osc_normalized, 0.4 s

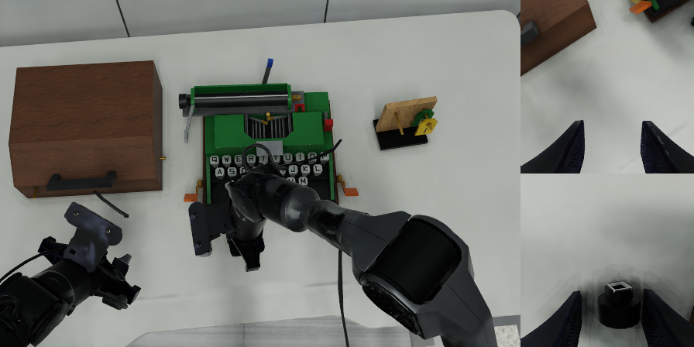R 275 5 14, -3 17 -99, 99 14 -1, 39. L 229 185 140, 46 -19 -86, -53 -84 -9, 36. Camera 23 -17 946, 37 -2 -93, -7 -100 0

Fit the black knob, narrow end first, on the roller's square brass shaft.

[-0.008, 0.007, -0.003, -0.009, 0.005, 0.014, 0.39, 0.000, 0.000, 0.000, 0.000, 0.000, 0.000, 0.27]
